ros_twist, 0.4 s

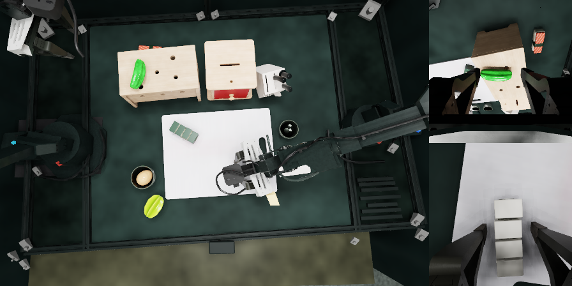R -113 -59 28, -9 43 -90, 98 22 0, 55. L 199 327 245, -7 -38 -92, 98 -21 1, 54. Camera -120 19 734, 14 -1 -99, -6 -100 0

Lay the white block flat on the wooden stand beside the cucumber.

right_twist: {linear: {x: -0.002, y: 0.001, z: 0.000}, angular: {x: 0.00, y: 0.00, z: 0.00}}
right_gripper: {position: 0.045}
left_twist: {linear: {x: 0.000, y: 0.000, z: 0.000}, angular: {x: 0.00, y: 0.00, z: 0.00}}
left_gripper: {position: 0.055}
